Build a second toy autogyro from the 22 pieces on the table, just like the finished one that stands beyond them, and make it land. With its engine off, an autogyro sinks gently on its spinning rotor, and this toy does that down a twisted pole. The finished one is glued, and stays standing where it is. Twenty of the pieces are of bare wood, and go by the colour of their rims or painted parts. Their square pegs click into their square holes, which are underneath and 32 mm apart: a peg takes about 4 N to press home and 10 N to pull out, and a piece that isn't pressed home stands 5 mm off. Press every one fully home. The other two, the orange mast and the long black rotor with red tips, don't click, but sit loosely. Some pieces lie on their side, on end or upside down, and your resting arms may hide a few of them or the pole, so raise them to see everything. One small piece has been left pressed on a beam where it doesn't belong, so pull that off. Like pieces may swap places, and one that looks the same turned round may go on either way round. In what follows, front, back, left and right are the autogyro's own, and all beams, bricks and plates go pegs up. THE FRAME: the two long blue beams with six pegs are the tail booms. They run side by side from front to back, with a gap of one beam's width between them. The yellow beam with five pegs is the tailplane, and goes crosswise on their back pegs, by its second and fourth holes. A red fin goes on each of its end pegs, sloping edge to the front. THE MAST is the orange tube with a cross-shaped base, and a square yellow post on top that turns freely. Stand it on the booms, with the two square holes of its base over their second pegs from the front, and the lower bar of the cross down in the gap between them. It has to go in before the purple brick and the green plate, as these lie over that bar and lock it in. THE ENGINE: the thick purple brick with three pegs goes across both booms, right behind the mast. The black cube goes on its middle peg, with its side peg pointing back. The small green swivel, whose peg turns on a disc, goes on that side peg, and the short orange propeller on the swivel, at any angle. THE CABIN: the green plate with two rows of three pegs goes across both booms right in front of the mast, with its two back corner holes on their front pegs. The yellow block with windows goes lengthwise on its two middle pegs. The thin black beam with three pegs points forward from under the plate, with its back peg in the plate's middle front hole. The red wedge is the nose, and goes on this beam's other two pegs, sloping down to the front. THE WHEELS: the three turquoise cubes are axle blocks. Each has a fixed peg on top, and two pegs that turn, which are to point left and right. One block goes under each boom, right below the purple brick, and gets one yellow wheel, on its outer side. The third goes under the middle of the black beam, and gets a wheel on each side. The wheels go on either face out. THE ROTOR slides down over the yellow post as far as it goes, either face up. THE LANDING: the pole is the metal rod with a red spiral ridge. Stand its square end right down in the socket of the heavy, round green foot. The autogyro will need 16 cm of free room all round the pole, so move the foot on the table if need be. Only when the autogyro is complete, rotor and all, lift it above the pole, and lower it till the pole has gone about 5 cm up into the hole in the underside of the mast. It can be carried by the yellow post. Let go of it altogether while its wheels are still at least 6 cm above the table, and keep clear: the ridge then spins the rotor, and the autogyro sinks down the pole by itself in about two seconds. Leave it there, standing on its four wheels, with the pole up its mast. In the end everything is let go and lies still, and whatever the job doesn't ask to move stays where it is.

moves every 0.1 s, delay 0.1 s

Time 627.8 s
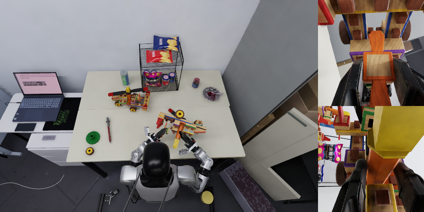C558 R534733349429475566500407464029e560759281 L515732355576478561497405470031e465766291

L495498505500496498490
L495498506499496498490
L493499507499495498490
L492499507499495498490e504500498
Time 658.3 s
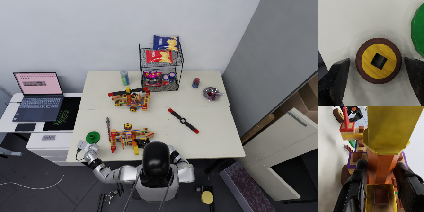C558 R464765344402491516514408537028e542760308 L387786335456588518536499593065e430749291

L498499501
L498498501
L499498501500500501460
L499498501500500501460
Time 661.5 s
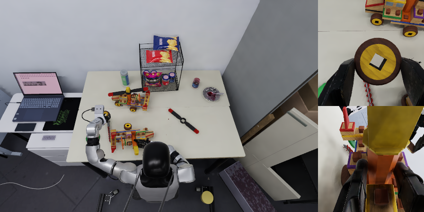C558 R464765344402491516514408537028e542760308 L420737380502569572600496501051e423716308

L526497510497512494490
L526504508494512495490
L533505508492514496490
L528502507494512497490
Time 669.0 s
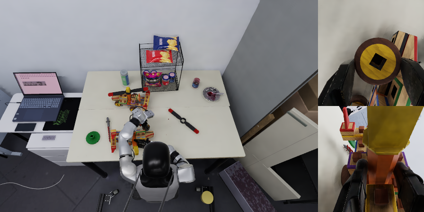C558 R464765344402491516514408537028e542760308 L482769373525596491557478421051e460715337

L500502499
L500502499
L500501498
hold
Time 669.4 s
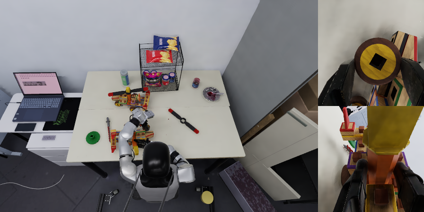C558 R464765344402491516514408537028e542760308 L482770373526596491557477421051e460715337

L500499498
L499499499
L498499500
L498500501
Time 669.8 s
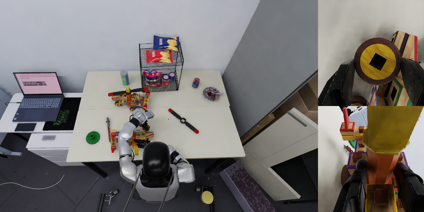C558 R463765344402491516514408537028e542760308 L482770373525596491557478421051e460715337

L498500501
L499501501
L500502500
L500502499
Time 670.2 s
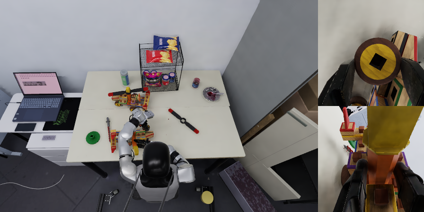C558 R463765344402491516514408537028e542760308 L482770373526596491557477421051e460715337

hold
hold
hold
hold
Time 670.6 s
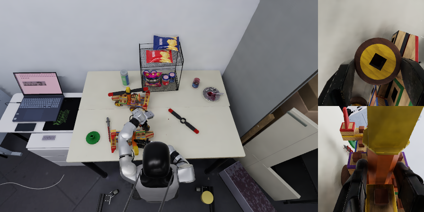C558 R463765344402491516514408537028e542760308 L482771372526596491557477421051e460716337

L499504499499499500490
L498508497
L498510496498500501490
L498511495497500502490
L497511495497500502490
L496513494497500502490
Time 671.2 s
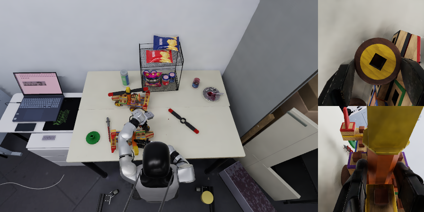C558 R463765344402491516514408537028e542760308 L482772372526596490558476422051e460716337

L496515493496501503490
L497515492496501503490
L496514493496500503490
L497514493497501503490
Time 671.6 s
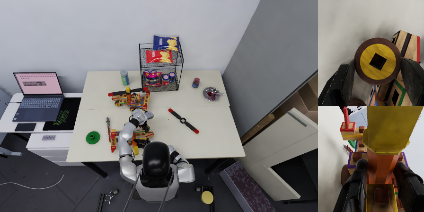C558 R463765344402491516514408537028e542760308 L482772372527596489558475423051e460717337

L496514493497500503490
L497514493497501503490
L497514493497501503490
L497514493497501503490
L496514493497501503490
L496514493497501503490
L497514493497501503490
L497514493497501503490
L496514493497501503490
L496513493497501503490
L497514493497501503490
L498508496499501502490
L499501499501501501490
L501500500502501500490
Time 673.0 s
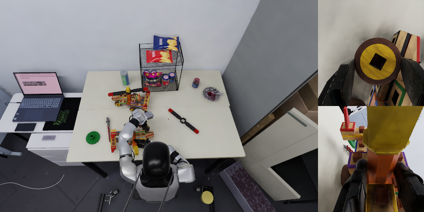C558 R463765344402491516514408537028e542760308 L482772372527596489558475422051e460717337

L501498501
L500499501501500500515
L500499501501500500515
L501499500501501500513
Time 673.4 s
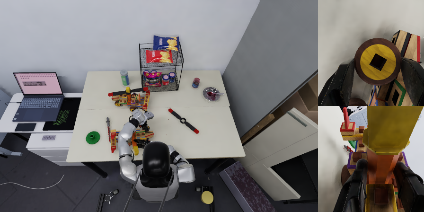C558 R463765344402492516514408537028e542760308 L482772372526596491558477422057e459716336

hold
hold
hold
hold
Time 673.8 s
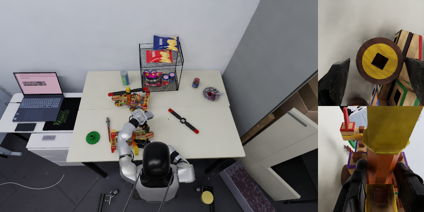C558 R463765344402492516514408537028e542760308 L482772372526596491558478422065e459716336

L500489502
L499479505
L493469509501497498500
L486465512503493497500
L486467510503492496500
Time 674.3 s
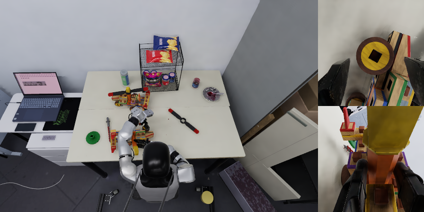C558 R463765344402492516514408537028e542760308 L481764374529595492558475422065e459712336

L482468511505490495464
L479468511506488493464
L483473509505489493477
L485474508506489491495
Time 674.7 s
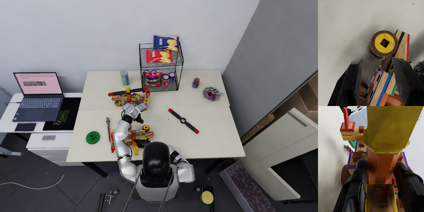C558 R463765344402491516514408537028e542760308 L474753378536593502567476430033e454707334

L482472509507488490500
L484477508506490492500
L484479508506490492500
L479478509508488491500
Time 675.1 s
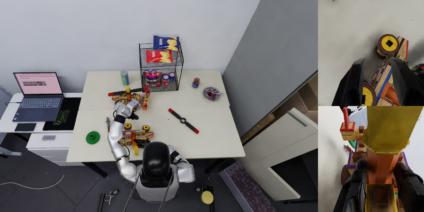C558 R463765344402491516514408537028e542760308 L467745380544589513573473438030e448704331

L482482507507490493500
L482483506507490493500
L475483507509488493500
L480487506507491494500
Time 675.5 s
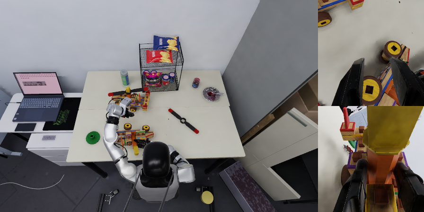C558 R463765344402491516514408537028e542760308 L459739383548583528580472447030e442703328

L479491505507490495500
L473491506509488496500
L476492505508490497500
L477493505508491498500
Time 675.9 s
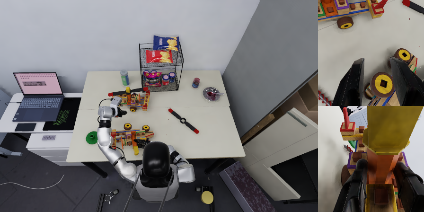C558 R463765344402491516514408537028e542760308 L448735384546577544586472458030e436704323

L470496505509489500500
L472497504508490500500
L473499504508490501500
L470503504509488503500
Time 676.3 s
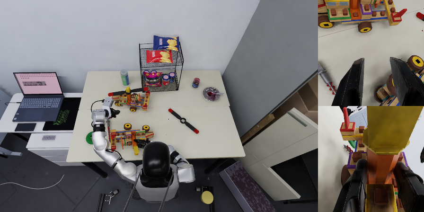C558 R463765344402491516514408537028e542760308 L437734385539573556591476467030e431705319

L471504503508489503500
L474504503507490504500
L471507503507488505500
L470510501506488505500
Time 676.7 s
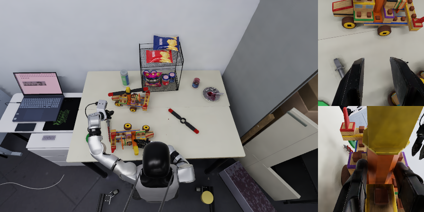C558 R463765344402491516514408537028e542760308 L425737385526570567597483480030e427708314

L473511500505488504500
L472513500505487504500
L471515499504487504500
L473517499504487503500
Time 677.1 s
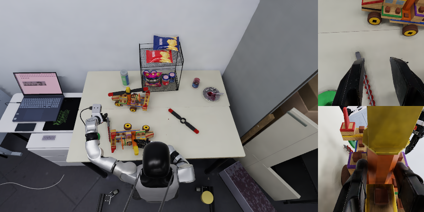C558 R463765344402491516514408537028e542760308 L414744384509569572599490497030e425711310

L473520498503486503500
L472522496502486504500
L474523495501486504500
L475526494500487504500
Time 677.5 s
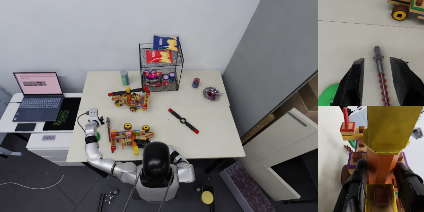C558 R463765344402491516514408537028e542760308 L404753382494569572599495513030e423715307

L477530494500487504500
L485519497501491503500
R501489500 L489506498501494502500
R501478499 L495498500
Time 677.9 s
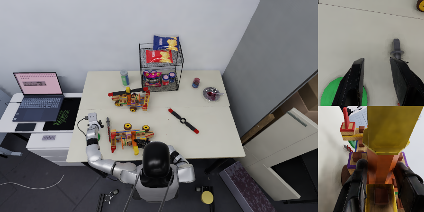C558 R464765344402492516514408537028e542760308 L399762380483569570597499525030e423719307

R507468505495499503490 L497499500
R511460510491497507490 L498499500
R514464513486495506490 L498498500
R514471513484495503490 L498498500
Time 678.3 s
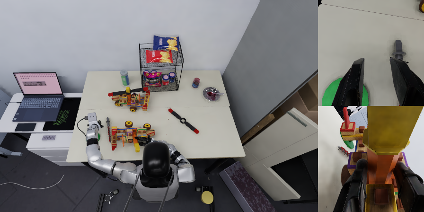C558 R466757346402493516514412545028e544760307 L398762380482569570597500526030e423719307

R514478512483495500490 L498499499
R513481511483495499490
R512484510484496498490
R511486509484496497490
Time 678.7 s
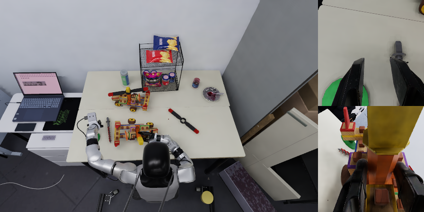C558 R471753351401499514510424564028e546758310 L398762380481569570597499526030e423719307

R510489508485497495490
R510490508485497495490
R509491508485498494490
R509492508485498494490
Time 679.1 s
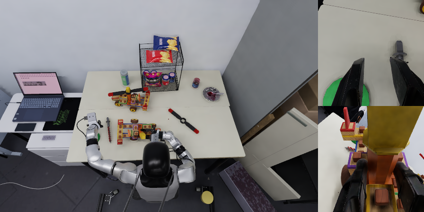C558 R475751355401509511504439579028e549756313 L398762380481569570596500526030e423719307

R509493508486499494490
R509495508485500494490
R509496508485501494490e507487513
R509497507485501493490e507487513
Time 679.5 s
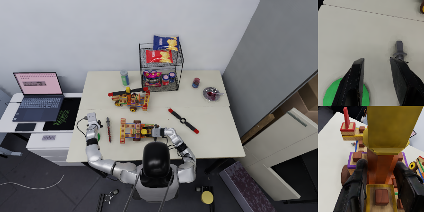C558 R478751358402519510501457590028e550753316 L397762380481569570596500527030e423719307

R508498506485501494490
R507500506485502494490
R508499507485503495490
R509499509486505495490
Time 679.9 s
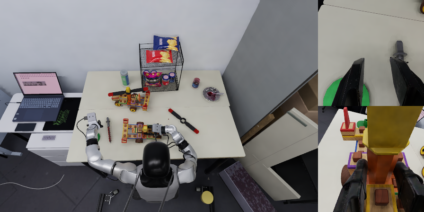C558 R481753360405529509502477597028e552750320 L397762380481569570596500527030e423719307

R509501508485505495490
R509502508486505495490
R507503507490504497490
R506505506494503499490
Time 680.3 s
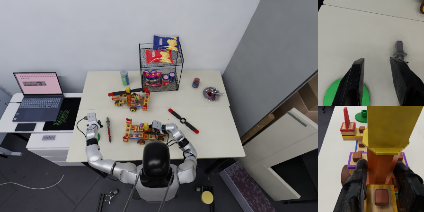C558 R483755362408538509508495600028e551748322 L397762380481569570596500527030e423719307

R504504504497501500490
R503502503499500500490
R502500502500500500490
R501501501
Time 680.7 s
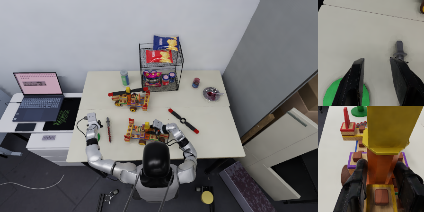C558 R485759363409540511512501599028e551748322 L397762380481569570596500527030e423719307

R500502501
R501502501
R502501501
R502500501
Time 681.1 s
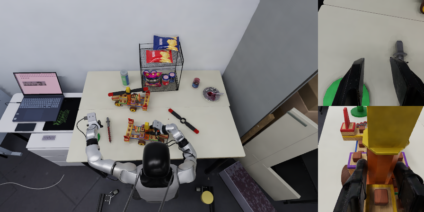C558 R484760363409539511512501599028e551749321 L397762380481569570596500527030e423719307

R502500501
R502500501
R503500501
R503500501
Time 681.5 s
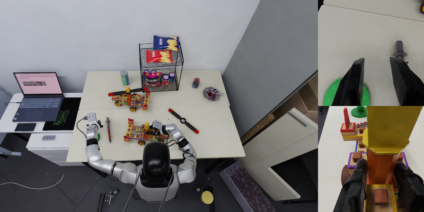C558 R484760363408539511512500599028e551749321 L397762380481569570596500527030e423719307

R503500501
R503500502
R502500502
R502500501
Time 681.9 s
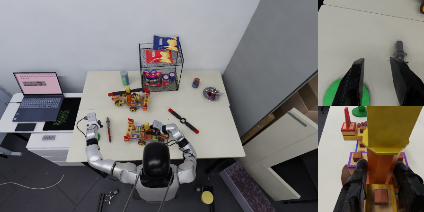C558 R484760363408539510511500599028e551749321 L397762380481569570596500527030e423719307

hold
hold
hold
hold
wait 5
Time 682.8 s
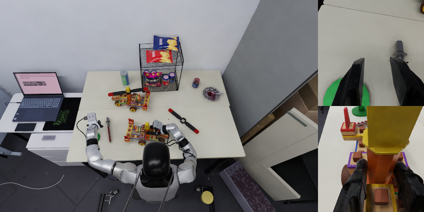C558 R485760363409539510511500599028e551748322 L397762380481569570596500527030e423719307

R500500500500500500516 L511511501498503502500
R499500500499500500516 L521521501495505504500
R499500500499500500513 L530528502494506505500
R507499497 L533530502498502501500
R515496496 L533530502504498497500
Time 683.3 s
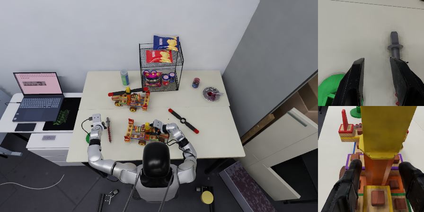C558 R485759364409539511512499599042e552748322 L404769379481572567597505523030e423721306

R516493495 L529524503507496494500
R523492496498500500500 L520509506507497495500
R532491498498501499500 L509499506504499498500
R538490499499501498500 L504498504
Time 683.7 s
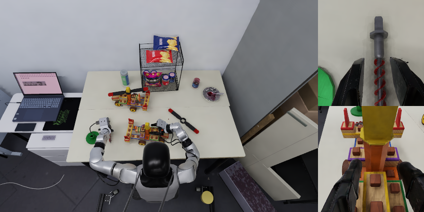C558 R492756364409540512512499599042e556747320 L411777379481569569596500526030e423726305

R538494502498503498509 L503500502
R539499505497506497509 L503499503
R540502507497508496505 L503499502e501507499
R528503505497506497500 L502499502e501507499
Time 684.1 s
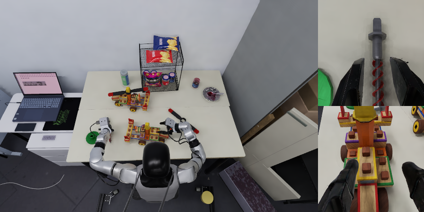C558 R506754366412544516518499598051e564744318 L412777380481569570596499526030e423726305

R527506506496507498500
R532510508495510497500 L499498501
R541512511494513495500
R528508508496509497500
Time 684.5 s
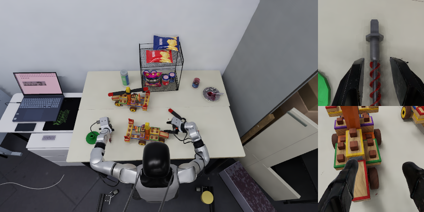C558 R517756368416549523527501596051e568742315 L413776380482569570597499526030e423728305

R528511508496510497500
R533515509495513497500
R537515511495515496500
R538516512496517496500
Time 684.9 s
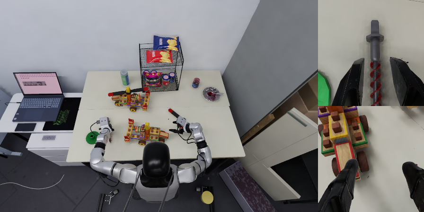C558 R527760371421553531539504592051e570741313 L413776380482569570597499526030e423728305

R539518513496518496500
R535517511496516497500e507496493
R536517511497517497500e506497494
R536520510497518497500
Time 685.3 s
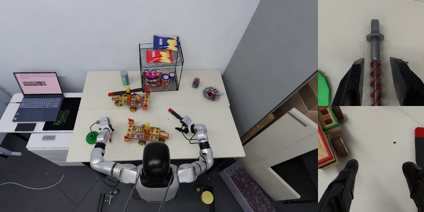C558 R539765376431558544556504583051e572741311 L413777380482569570597499526030e423728305

R529518508497515498500
R530516509498515498500
R530517508498515498500
R529518507498515497500
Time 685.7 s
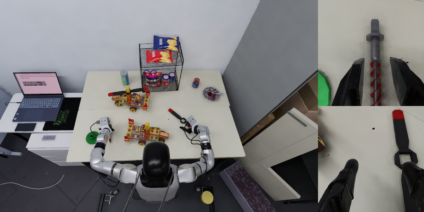C558 R548770379441560554570504571051e573741309 L413777380482569570597499526030e423728305

R520513504499510498500
R517511503499509498500
R516511502499508498500
R516511502499508498500 Le501505499
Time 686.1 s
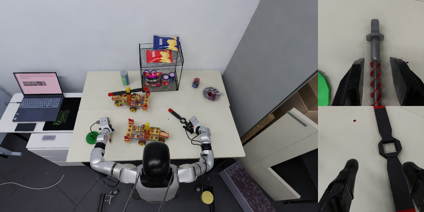C558 R554774382450561561578502562051e572742309 L413777380482569570597499526030e423728305

R514510501498507499500 Le501505499
R512509501498506499500
R512509500498506499500 L499496502
R511508501499506499500 L500498501
